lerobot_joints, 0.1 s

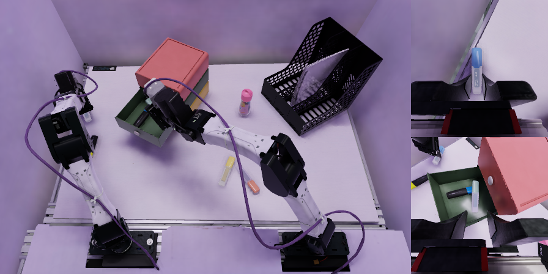R joints 55 128 113 -14 18 -3, 396 181 178, 72 51 -46, 65 -73 20, 50. L joints 24 133 98 -16 -3 -4, 513 540 23, 56 31 -76, 49 -87 0, 25. Camera -171 25 972, 50 2 -86, 1 -100 -1
{"right_j1.pos": 55.3, "right_j2.pos": 127.9, "right_j3.pos": 112.7, "right_j4.pos": -13.6, "right_j5.pos": 17.6, "right_j6.pos": -3.3, "right_grip.pos": 61, "left_j1.pos": 23.5, "left_j2.pos": 132.7, "left_j3.pos": 98.4, "left_j4.pos": -15.8, "left_j5.pos": -2.9, "left_j6.pos": -4.3, "left_grip.pos": 30}

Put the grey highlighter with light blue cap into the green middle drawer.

{"right_j1.pos": 56.8, "right_j2.pos": 122.4, "right_j3.pos": 106.2, "right_j4.pos": -11.1, "right_j5.pos": 20.0, "right_j6.pos": -1.5, "right_grip.pos": 61, "left_j1.pos": 22.6, "left_j2.pos": 128.5, "left_j3.pos": 98.5, "left_j4.pos": -24.5, "left_j5.pos": -5.7, "left_j6.pos": -8.7, "left_grip.pos": 0}
